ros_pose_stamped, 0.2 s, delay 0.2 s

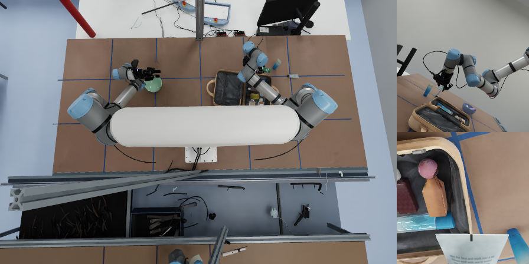R 585 -509 160, -7 -59 -81, 97 -23 8, 42. L 499 298 296, -1 -100 0, -87 1 50, 57. Camera -175 29 1620, 18 0 -98, -3 -100 0
right_pose: {position: {x: 0.5849, y: -0.5088, z: 0.1598}, orientation: {x: 0.753, y: 0.580, z: -0.218, w: 0.222}}
right_gripper: {position: 0.0421}
left_pose: {position: {x: 0.4990, y: 0.2984, z: 0.2965}, orientation: {x: 0.610, y: -0.357, z: 0.351, w: 0.614}}
left_gripper: {position: 0.0566}

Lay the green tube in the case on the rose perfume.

right_pose: {position: {x: 0.5741, y: -0.5081, z: 0.1644}, orientation: {x: 0.714, y: 0.611, z: -0.259, w: 0.223}}
right_gripper: {position: 0.0024}
left_pose: {position: {x: 0.4990, y: 0.2983, z: 0.2965}, orientation: {x: 0.611, y: -0.357, z: 0.351, w: 0.614}}
